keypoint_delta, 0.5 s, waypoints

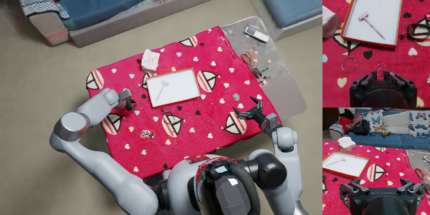R 403 1241 318, -39 58 71, 86 -3 50, 102. L -155 1423 350, 35 92 15, 41 -1 -91, 18. Camera 1479, 0 97 23, 100 0 0

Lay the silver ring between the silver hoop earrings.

L495540544494500515493500500
